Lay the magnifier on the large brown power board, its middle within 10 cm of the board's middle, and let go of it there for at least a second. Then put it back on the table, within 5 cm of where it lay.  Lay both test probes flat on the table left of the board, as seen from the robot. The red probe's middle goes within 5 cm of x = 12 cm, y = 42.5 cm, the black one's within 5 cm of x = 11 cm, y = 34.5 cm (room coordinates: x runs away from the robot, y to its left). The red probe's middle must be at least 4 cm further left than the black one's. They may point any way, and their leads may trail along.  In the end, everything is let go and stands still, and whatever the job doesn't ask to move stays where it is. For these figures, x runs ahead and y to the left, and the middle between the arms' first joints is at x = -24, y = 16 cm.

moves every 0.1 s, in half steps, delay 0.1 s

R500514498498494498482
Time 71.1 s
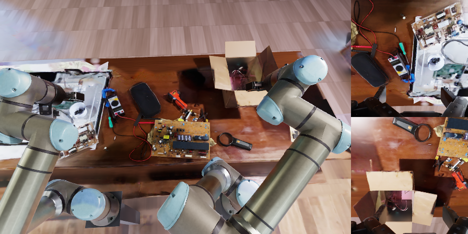C560 R586663380500587549400501497087 L391667372498589546400498498087

R500530496496488498482
R503564490490476493483
R503584486486466491500
R503614480481454487500
R505626480481450487500
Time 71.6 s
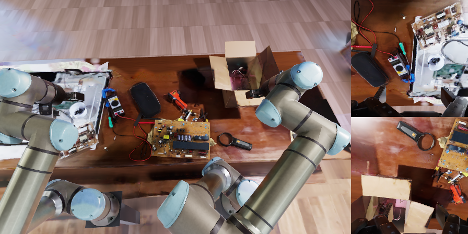C560 R586674378496590543402505480069 L391667372498589546400498498087

R505638478479446485500
R505636478479446487500
R505636478479444485500
R505638478479446487500
R505638478479446485500
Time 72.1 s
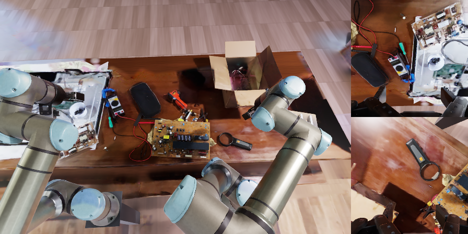C560 R587708373492597524422509438069 L391667372498589546400498498087

R505638476479446485500
R505632478479446485500
R505630478479448487500
R505608482483456489500
R505592484486464491500
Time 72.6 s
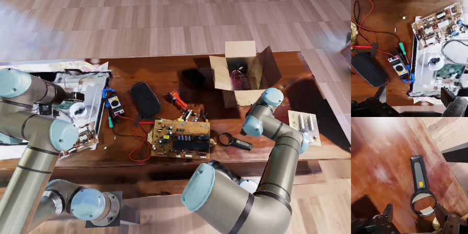C560 R588734368496600506451504413069 L391667372498589546400498498087

R503562490490474493500
R500548492492482496500
R500522496496492498500
R500510498
hold
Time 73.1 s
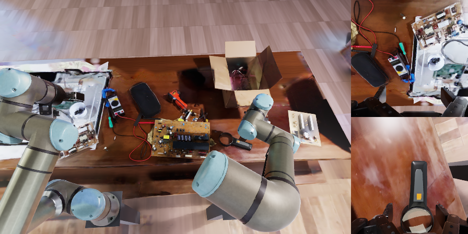C560 R588746366500600500466500406069 L391667372498589546400498498087

hold
R502512494
R503526488
R505556480500502500500
R505578476
R503588482
R501584490
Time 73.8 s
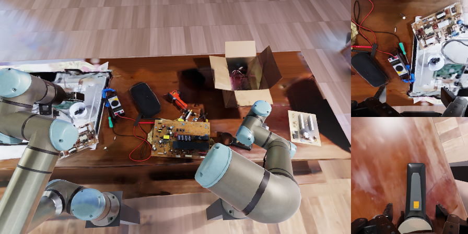C560 R589756363500600500465500406069 L391667372498589546400498498087

R500562498
R500546498
R500520500
R500510498
hold
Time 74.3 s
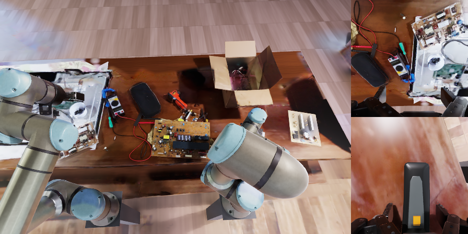C560 R589767363500600500465500406069 L391667372498589546400498498087

hold
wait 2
R500498500500502500460
R500498500500502500460
R500498500500502500460
R500500500500500500460
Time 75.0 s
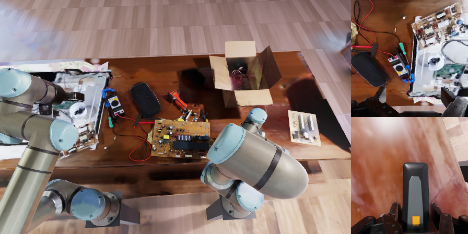C560 R589767362500600500464500407049 L391667372498589546400498498087

R500498500500500500460
R500498500500500500460
R500484500500500500460
R500470502
R498436502
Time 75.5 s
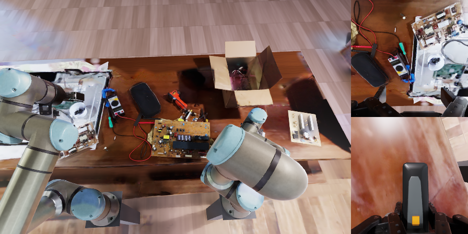C560 R589766362500600500464500407043 L391667372498589546400498498087

R494416502
R474416501502512498490
R454434499502522500490
R412464497500544500490
R388480498500556500490
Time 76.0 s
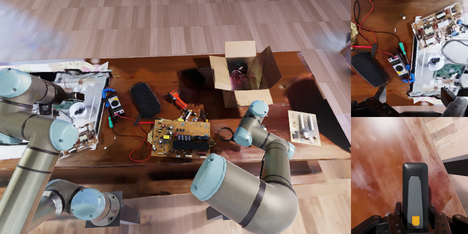C560 R582750362500600500453500412043 L391667372498589546400498498087

R362496494500566500490
R362498492500566500490
R358500492500568500490
R360500494500568500490
R362500496500568500490
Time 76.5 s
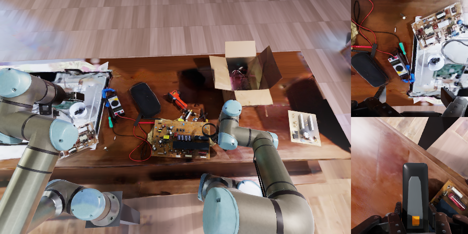C560 R551749361500600500415500447043 L391667372498589546400498498087

R360500496500568500490
R368500497500564500490
R376500495500558500490
R406506497500548500490
R426510498500538500490
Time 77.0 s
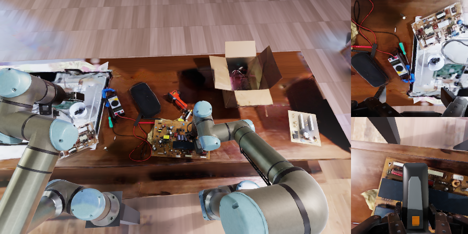C560 R525749360500600500401500489043 L391667372498589546400498498087

R458522500500522500490
R472530500500510500490
R488534499
R494534498
R500520498
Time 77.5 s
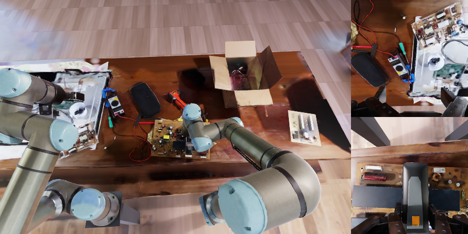C560 R516755360500600500400500502043 L391667372498589546400498498087

R500510498
hold
hold
R500502498500500500533
R500502498500500500533
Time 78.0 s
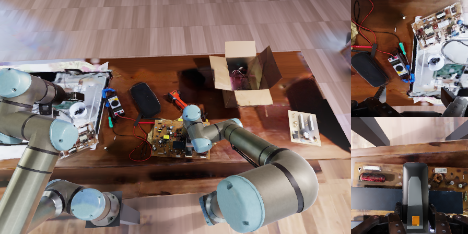C560 R516757360500600500400500502043 L391667372498589546400498498087

R500500500500500500533
R500500500500500500527
R500500500500500500515
hold
hold
